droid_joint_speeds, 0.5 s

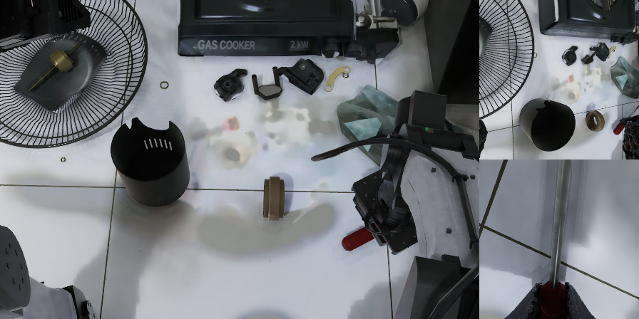R joints -6 80 41 -52 0 50, 197 -201 23, -2 0 -100, -84 -54 2, 17. L joints 23 90 101 -87 34 11, 315 212 276, 40 -43 -81, 1 -88 48, 93. Camera -42 -29 825, 37 3 -93, 9 -100 0

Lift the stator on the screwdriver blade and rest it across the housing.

[0.02, -0.09, 0.16, -0.11, 0.15, -1.83, 1.00, 0.00, 0.00, 0.00, 0.00, 0.00, 0.00, 0.00]
